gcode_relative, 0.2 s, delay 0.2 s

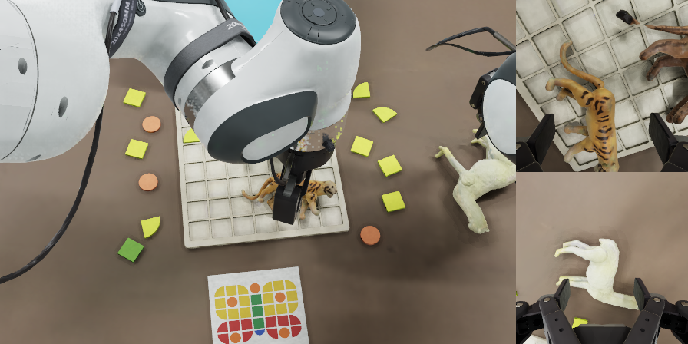R 444 -274 78, 1 0 -100, -81 -58 -1, 74. L 410 -22 19, -1 0 -100, 97 -24 -1, 88. Camera -2 1 860, 46 3 -89, 7 -100 0

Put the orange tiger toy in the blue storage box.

T1 G91 G1 X1.2 Y1.3 Z-0.8 A0.3 B-0.1 C-0.2 S74.2
T2 G91 G1 X0.0 Y0.0 Z0.0 A0.0 B0.0 C0.0 S43.7
